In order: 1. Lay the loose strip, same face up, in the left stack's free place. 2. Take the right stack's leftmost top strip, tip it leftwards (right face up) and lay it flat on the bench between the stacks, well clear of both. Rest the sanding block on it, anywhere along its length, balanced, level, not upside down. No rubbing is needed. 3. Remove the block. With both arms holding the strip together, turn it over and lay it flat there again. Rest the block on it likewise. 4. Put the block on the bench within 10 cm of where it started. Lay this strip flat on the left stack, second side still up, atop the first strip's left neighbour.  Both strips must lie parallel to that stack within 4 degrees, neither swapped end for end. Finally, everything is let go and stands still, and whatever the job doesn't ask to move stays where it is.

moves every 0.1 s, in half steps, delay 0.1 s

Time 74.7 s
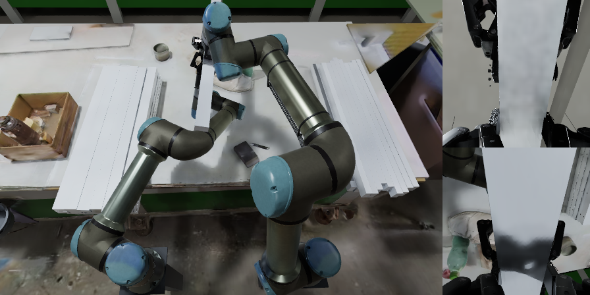C559 R491664456490581558402483507046 L493664469519411541598517493046

L501500503500500500524
L498514495500500500524
L495534487497500501518
R500492500 L491536485500500520506
R500484500 L490522489502500536500
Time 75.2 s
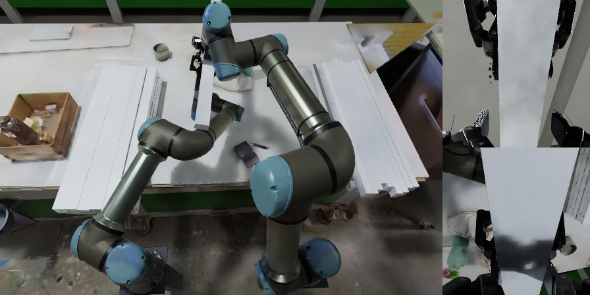C559 R491664456490581558402483507046 L493667468520411542598519492070

R515478496 L486502498505500563500
R529480493 L487492505505498579500
R557488484 L479478504506494592500
R573492477 L476478496504490591500
R572518460501500498490 L466474483502482590500
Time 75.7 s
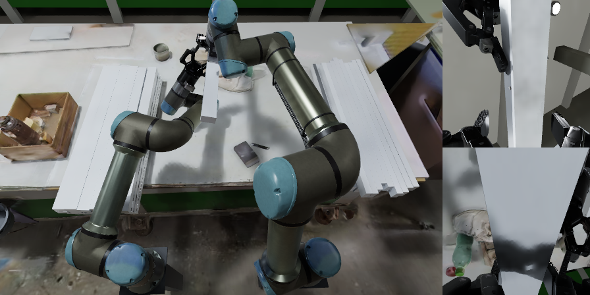C559 R497661454490581558402483507046 L490667468563433540574567495070

R556538446502498496490 L462476477500476590500
R528576421501496494490 L456472466500470590500
R516596409501496492490 L451472461498466589500
R503614394500496489490 L445478452498468589500
R503616394503494488490 L441488450498470589500
